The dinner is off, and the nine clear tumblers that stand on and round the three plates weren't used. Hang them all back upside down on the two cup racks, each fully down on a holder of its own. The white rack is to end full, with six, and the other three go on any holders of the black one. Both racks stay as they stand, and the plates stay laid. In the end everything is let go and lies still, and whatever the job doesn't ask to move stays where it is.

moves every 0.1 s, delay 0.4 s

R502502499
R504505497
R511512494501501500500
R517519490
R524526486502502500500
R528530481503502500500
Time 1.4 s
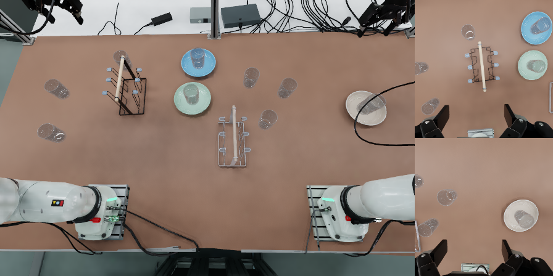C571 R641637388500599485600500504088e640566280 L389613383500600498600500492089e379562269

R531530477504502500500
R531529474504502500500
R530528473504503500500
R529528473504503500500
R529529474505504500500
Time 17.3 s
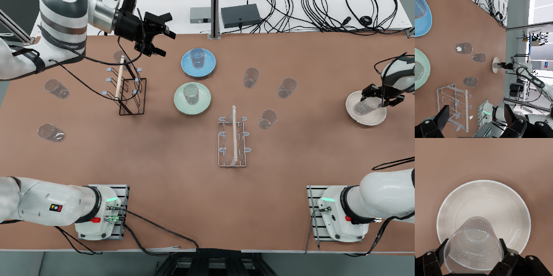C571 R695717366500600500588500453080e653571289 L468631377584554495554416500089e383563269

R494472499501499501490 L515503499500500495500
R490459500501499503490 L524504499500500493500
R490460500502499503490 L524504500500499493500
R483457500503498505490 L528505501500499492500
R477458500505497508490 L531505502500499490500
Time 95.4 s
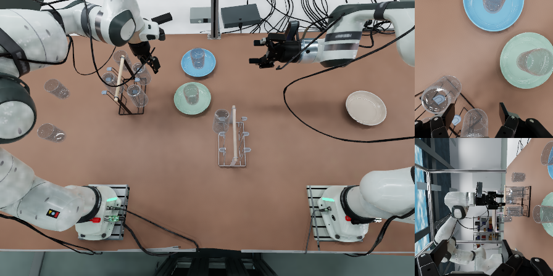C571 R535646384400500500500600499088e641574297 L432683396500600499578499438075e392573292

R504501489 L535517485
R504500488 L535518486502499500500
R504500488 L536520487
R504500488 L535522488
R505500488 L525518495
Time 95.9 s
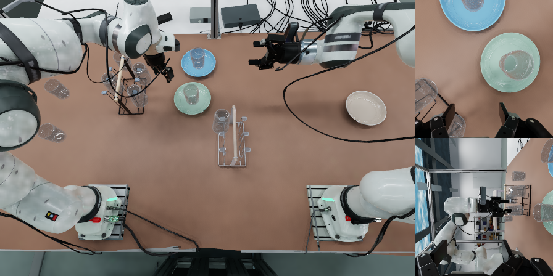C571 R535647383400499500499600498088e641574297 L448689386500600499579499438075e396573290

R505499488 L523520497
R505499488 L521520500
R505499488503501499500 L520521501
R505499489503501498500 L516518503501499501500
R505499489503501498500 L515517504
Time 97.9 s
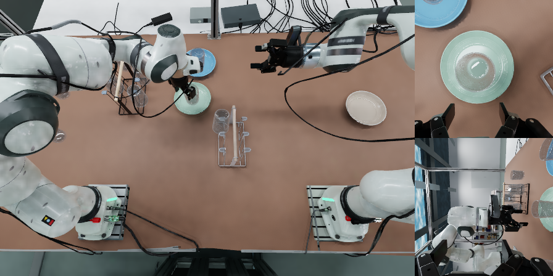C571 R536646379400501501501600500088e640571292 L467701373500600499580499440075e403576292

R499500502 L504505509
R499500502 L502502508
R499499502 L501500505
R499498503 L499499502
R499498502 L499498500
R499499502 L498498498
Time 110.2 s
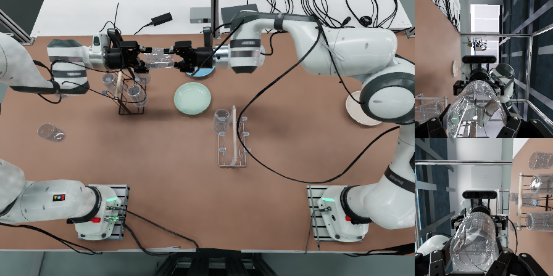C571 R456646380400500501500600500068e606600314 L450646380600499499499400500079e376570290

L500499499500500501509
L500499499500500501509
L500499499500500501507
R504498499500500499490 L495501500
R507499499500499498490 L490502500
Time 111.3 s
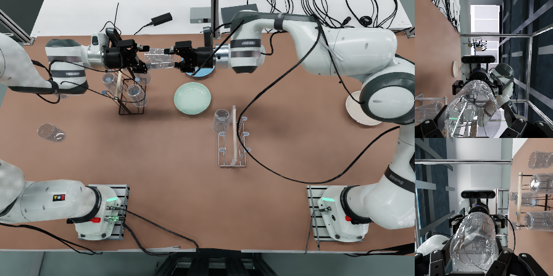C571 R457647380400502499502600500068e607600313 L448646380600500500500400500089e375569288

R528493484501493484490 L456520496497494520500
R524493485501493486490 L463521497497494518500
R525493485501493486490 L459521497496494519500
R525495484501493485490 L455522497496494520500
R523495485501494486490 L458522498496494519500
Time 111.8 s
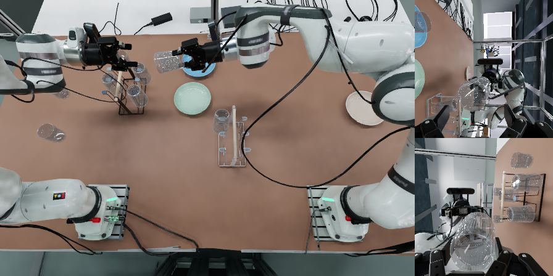C571 R466650380402520492520598502068e609594310 L430646382599516506516401500089e373566281

R523495484502494486490 L454521499496494519500
R524494483503493485490 L452523498495494520500
R523494484502493486490 L455523498495494519500
R524494484503493486490 L453523499495494519500
R524494485503493486490 L451523499495494519500
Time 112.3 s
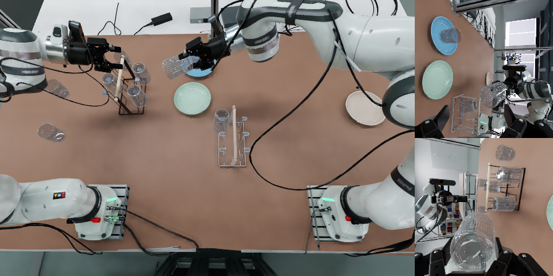C571 R473651376409538485537593506068e611588306 L416650382592537513536407504089e373563273

R524494485503494487490 L451523499495494519500
R524494484503494487490 L450523500495494518500
R524494484504493486490 L448523500494494518500
R524494484504493486490 L449523500494495518500
R525494484505493487490 L448523500494495518500
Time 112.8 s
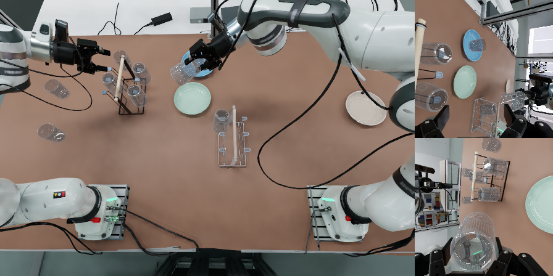C571 R481653372420556477553583515068e612584302 L399655383579558519557419513089e373562267

R524493484505493487490 L447522502494495518500
R524493485505493488490 L448520503494495517500
R525493484505493487490 L447520504493495517500
R526493484505493487490 L446520505493495516500
R526493484506493488490 L446520506493496516500
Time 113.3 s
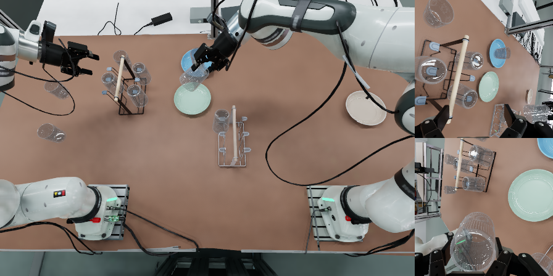C571 R488655368432568474564573524068e612582299 L384661382566572521569431521089e373562265

R526493484506492488490 L445522507493496515500
R527494483507492488490 L444524509493496515500
R527494483506492488490 L444526510493497514500
R528495482507492489490 L444528511492497514500
R530495481507492489490 L443529512492497514500
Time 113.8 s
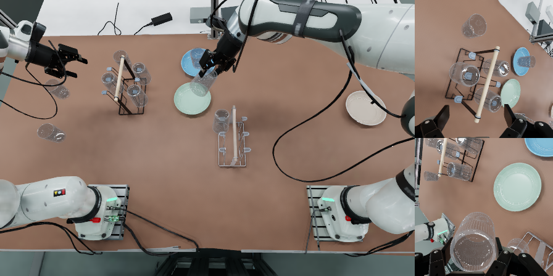C571 R496656364447580473572560536068e612579296 L367665382550584520579446530089e372562265

R530495481507492489490 L444529512492497513500
R532495480508491489490 L443529512492497513500
R532496479508491490490 L442529511492498512500
R532496480508490490490 L443529511492498512500
R534497479509489491490 L443530511492498512500
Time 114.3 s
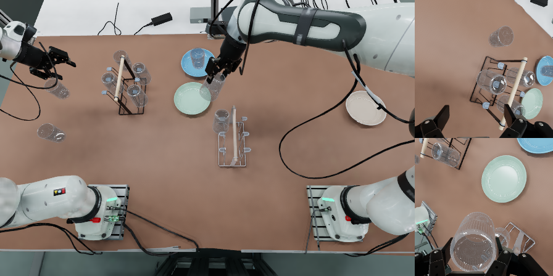C571 R505658359464590475574544550068e613576291 L348670382534593517584462538089e370563269

R536497479509488491490 L443532511492498512500
R536497479509488492490 L444532511492498511500
R537498478509487492490 L444535511493499511500
R538499478510487492490 L444537510493499510500
R538500478510487493490 L446538510493499510500
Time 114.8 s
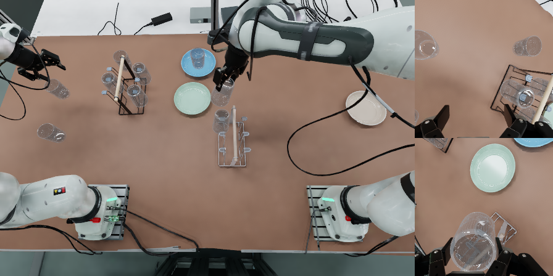C571 R514660353479596480573529562068e615572285 L331675383521597512586476544089e366565276

R538502478510486494490 L449542509493499510500
R537504479510486495490 L452544509493499509500
R534505481509487496490 L457545509493500509500
R526502485507490497490 L466537508494501507500
R522502488507491498490 L471536507494501506500
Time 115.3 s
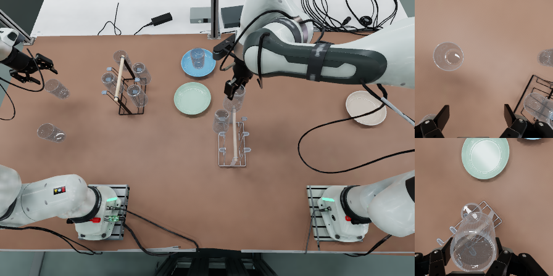C571 R525662348491599487567516573068e618569279 L316682384512599508587485548089e363568284

R519502490506492499490 L475533506495501505500
R517502491506492500490 L477532505495501505500
R515501492505493500490 L478530505496501505500
R514499493505494500490 L479529504496501505500
R512497493504494500490 L481527504496501505500
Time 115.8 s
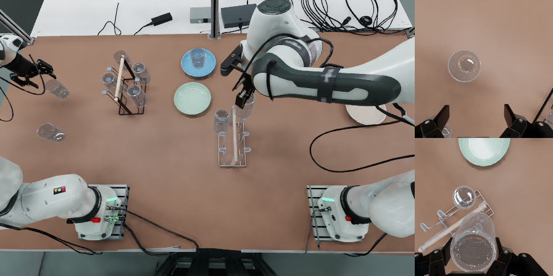C571 R534666342498600493559507581068e622565271 L307692385506600504587493550089e360573291

R510497494504494500490 L482526503496501504500
R509497495504495500490 L483525503496501504500
R509497495504495500490 L484525503496501504500
R508497495504495500490 L484524503496502504500
R507495496503496501490 L486522503496502504500
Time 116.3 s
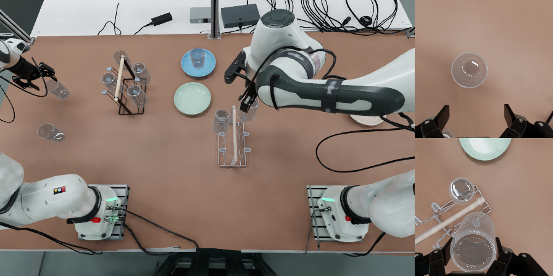C571 R538669340500600496554503584068e623564268 L304697385504600503586495550089e359575295

R505493497503497501490 L486519503497502503500
R505492498503497501490 L487517503497502503500
R504491499503497501490 L488516503497502503500
R504491499503497501490 L488516503497502503500
R504492498502498501490 L488517503497502503500
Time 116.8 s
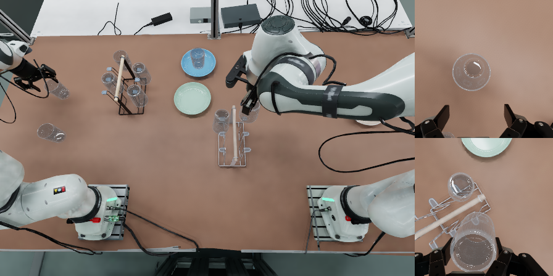C571 R539671339501600497552502585068e624564267 L302700385503600502586497551089e358576296

R503495498 L490516503497501502500
R502498499 L493513503
L496508502
R499502501 L499502502
R498502501 L502497500
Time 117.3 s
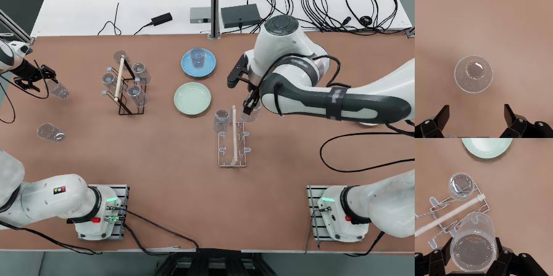C571 R540668339501600500550500586068e625563265 L300702386501600501587499550089e357578298

R498501501 L503495499
R498501501 L504495498
R498501501 L504496497
R498501501 L503496496
R498501501 L503496496
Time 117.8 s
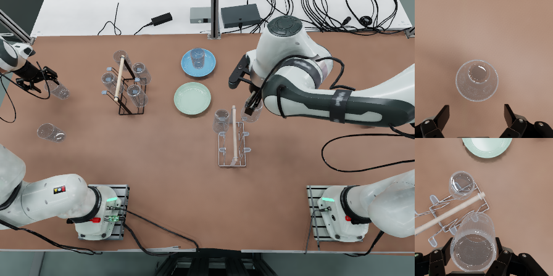C571 R541668339501600500550500587068e626563264 L298705387500600499587501549089e356580301

R498501501 L503497496
R498501501 L503498495
R498501501 L503499495
R498501501 L503500496
R497500501 L502501497
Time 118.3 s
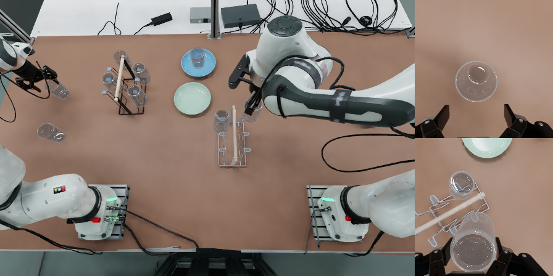C571 R541668339501600500550500587068e626563264 L298705387500600500587500549089e356580301

R497499501 L501501498
R497498501
R498498500
hold
hold
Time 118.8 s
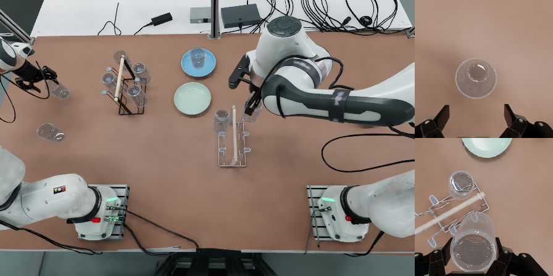C571 R541669339501600500550500586068e626563264 L299704386500600499587500550089e356579300

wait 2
R500504500 L498504502
R499507500 L496509502
R499513501 L495516505
R499518502 L493523508
R498524503 L490530515
R499529503 L487535521
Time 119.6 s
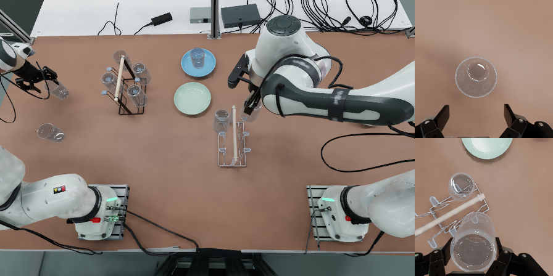C571 R540669339500600500550500586068e626563265 L299704386500600499587500550089e356579300

R500536503 L484534527
R501541502 L482532532
R503543502 L483526532
R504543502503500499490 L485521530
R505539503504500499490 L490515523
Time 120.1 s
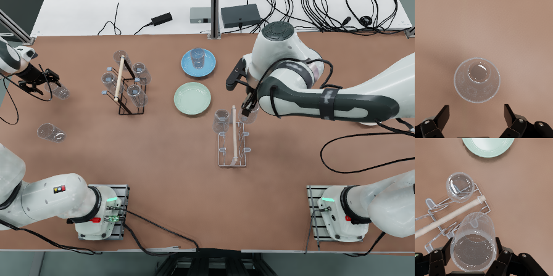C571 R539675340500600498550502586068e623564268 L298710386500600499587501550089e355582302

R505536503504500498490 L494511518
R506530502504500498490 L497508513
R506525502503501498490 L498507510
R506517502503501498490 L499507509
R506509501504501498490 L499508509
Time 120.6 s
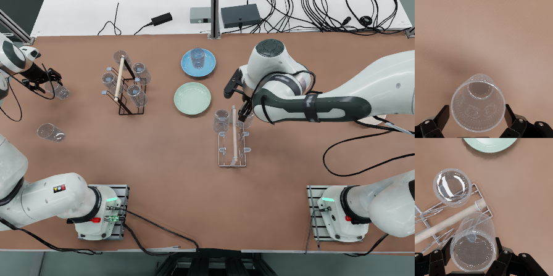C571 R537690340499600497550504587068e620567275 L294715393498600499587502549089e352588308

R506504501504501498490 L500508509501500498494
R506501501504501499490 L500507508501500498494
R506501501504501499490 L501505505501500499489
R506501501504501499490 L500501502501501499495
R507501499503501498514 L500498500501501499482
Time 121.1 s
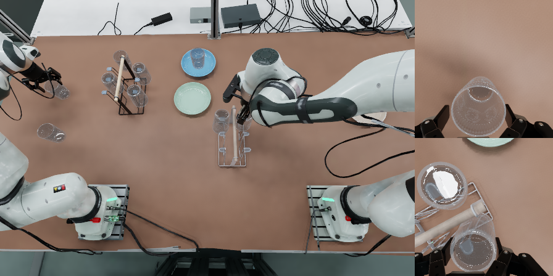C571 R537697341499600496549504587068e617569279 L293716394499600499587502550088e351590309

R506500498502500499507 L501497499500501500486
R505499498502500499507 L501497498500501500460
R504497498 L501496498500500500460
R503492498 L501490498500500500460
R502488498 L501485498
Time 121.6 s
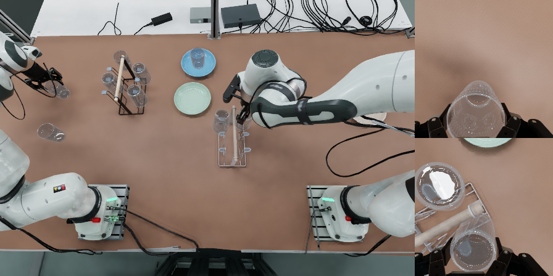C571 R538698342500600498550501586071e617569279 L293718396500600500587500550079e351592311

R501476498499501500500 L504467498
R500466497497502501500 L506451497501500499490
R499458497493506502500 L516435494502501498490
R495453497490510505500 L524425491503501496490
R492459500488511506500 L534433487503501495490
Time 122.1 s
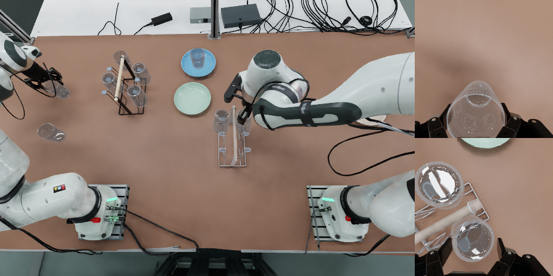C571 R539696342500600501550499586075e619568276 L293717396500600500587500549079e351591310

R489467503488511507500 L541445484504501494490
R488476503487511508500 L545458481504502494490
R488486502489508506500 L536474482502501496490
R487487502489507507513 L537479482502501496490
R484486502489508508513 L540480483503501495490
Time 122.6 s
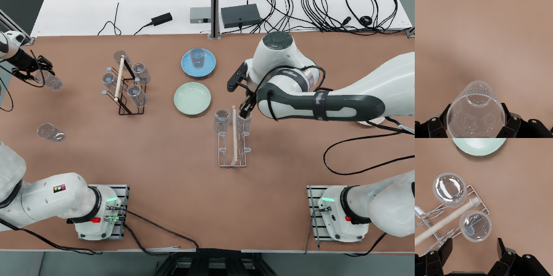C571 R539680342496600497560505580075e623565271 L299694397506600503587494548079e354582302

R481483503488509509512 L545478483504501494490
R483485503489507507500 L538480483503501495490
R482485505489508508500 L540479482503501495490
R480485505489509509500 L543479481504502495490
R477484506488510510500 L548479481504502494490
